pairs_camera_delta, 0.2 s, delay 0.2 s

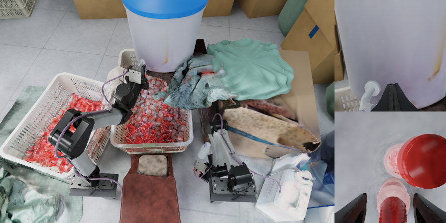R 220 399 1255, -36 33 87, 44 -76 47, 48. L -108 -198 884, 32 -89 32, 95 28 -14, 0. Camera 1324, 2 -50 -86

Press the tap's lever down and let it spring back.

R: position x=+1 y=-30 z=-46 rotation rx=+0.4 ry=-0.5 rz=+0.2 grip=+1 | L: position x=-3 y=+14 z=+17 rotation rx=-0.2 ry=-0.2 rz=+0.0
